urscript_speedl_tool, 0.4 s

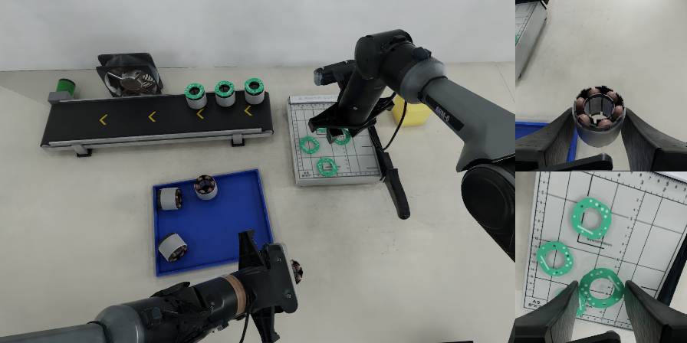R 173 540 367, -2 100 5, 95 0 30, 43. L 44 557 91, 60 73 34, 23 25 -94, 43. Camera 589, 0 89 46, 100 0 0

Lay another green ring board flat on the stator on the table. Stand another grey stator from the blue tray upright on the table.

speedl(in_tool([0.000, 0.000, 0.000, 0.00, 0.00, 0.00]), a=5) # right
rq_move(163) # right
speedl(in_tool([0.035, 0.062, 0.066, -0.03, 0.52, -0.47]), a=5) # left
rq_move(161) # left
